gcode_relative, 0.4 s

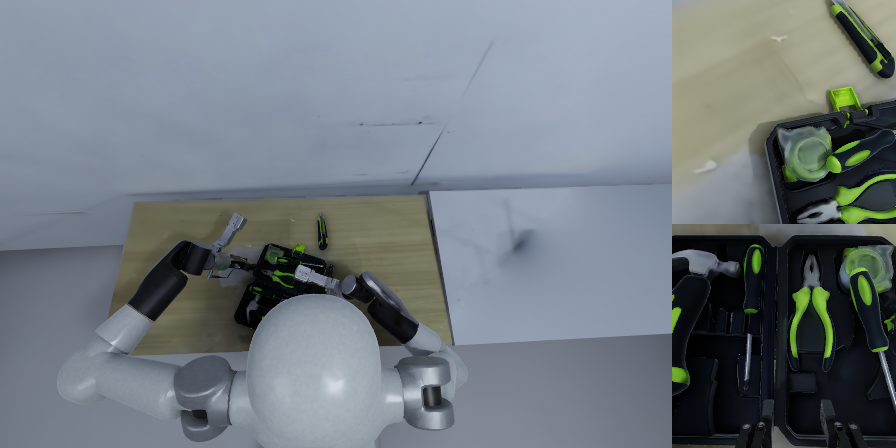R 300 41 86, 21 60 -77, 95 -33 0, 38. L 396 254 90, 23 -36 -91, -51 -84 20, 41. Camera 45 -29 1193, 41 -3 -91, -3 -100 1

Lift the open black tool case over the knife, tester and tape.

T1 G91 G1 X-5.5 Y13.1 Z-3.4
T2 G91 G1 X-1.8 Y-1.7 Z-2.9 A0.0 B0.0 C0.0 S39.6
